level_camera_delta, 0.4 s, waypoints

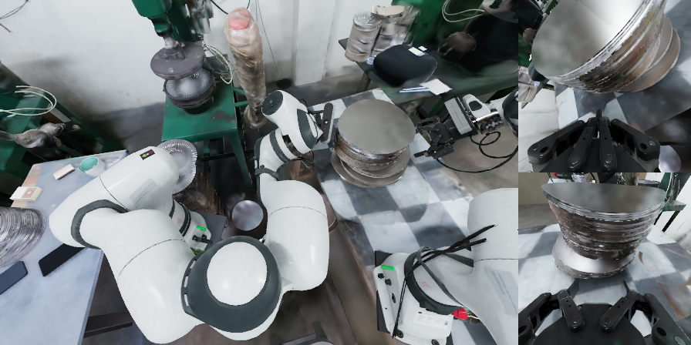R 497 674 463, -73 68 5, 3 -4 100, 90. L 176 649 526, 53 79 31, -21 48 -85, 1. Camera 708, -9 87 49, 99 10 0

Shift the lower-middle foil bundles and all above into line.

R504502482495505496500 L518494522512518498499
